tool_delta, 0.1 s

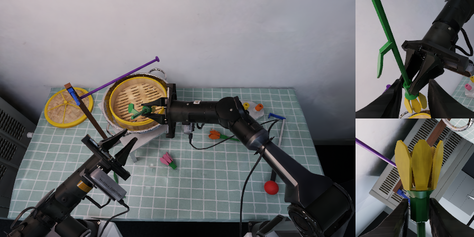R -86 496 311, -94 26 21, -2 58 -81, 19. L -124 476 219, 70 -16 70, 63 61 -48, 26. Camera 849, 0 87 50, 100 0 0

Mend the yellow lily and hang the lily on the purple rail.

R512488507503503514481 L470513508494487508501
